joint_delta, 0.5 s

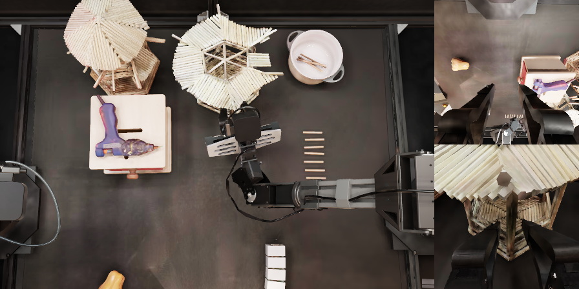R joints -2 30 23 -89 65 139, 217 -44 67, 91 20 -35, 22 -97 1, 24. L joints 0 -48 36 4 89 0, 12 316 246, 1 -26 -97, 100 2 1, 32. Camera -2 -3 871, 16 -1 -99, -1 -100 1

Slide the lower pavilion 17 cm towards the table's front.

R500500499500500500476 L500500500500500500501
